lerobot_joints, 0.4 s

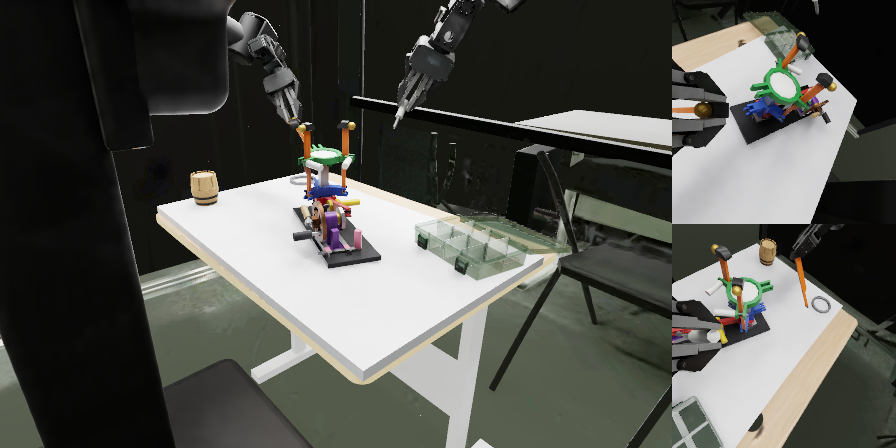R joints 110 -137 -113 -91 -106 77 -7, 417 -85 287, -8 52 -85, 64 -63 -44, 14. L joints 105 112 74 -85 8 -48 -46, 345 233 223, -15 -66 -74, -68 61 -41, 18. Camera -279 -695 402, 59 71 -40, 77 -64 0
{"right_j1.pos": 109.8, "right_j2.pos": -137.4, "right_j3.pos": -113.3, "right_j4.pos": -91.0, "right_j5.pos": -106.2, "right_j6.pos": 77.0, "right_j7.pos": -7.4, "right_grip.pos": 13, "left_j1.pos": 104.8, "left_j2.pos": 112.2, "left_j3.pos": 74.2, "left_j4.pos": -84.6, "left_j5.pos": 8.3, "left_j6.pos": -47.6, "left_j7.pos": -45.5, "left_grip.pos": 17}

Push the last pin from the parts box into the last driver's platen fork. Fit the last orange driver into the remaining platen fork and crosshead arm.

{"right_j1.pos": 105.7, "right_j2.pos": -143.6, "right_j3.pos": -106.9, "right_j4.pos": -81.0, "right_j5.pos": -131.6, "right_j6.pos": 71.4, "right_j7.pos": -24.9, "right_grip.pos": 0, "left_j1.pos": 104.3, "left_j2.pos": 114.4, "left_j3.pos": 72.7, "left_j4.pos": -85.0, "left_j5.pos": 23.0, "left_j6.pos": -41.4, "left_j7.pos": -53.6, "left_grip.pos": 0}
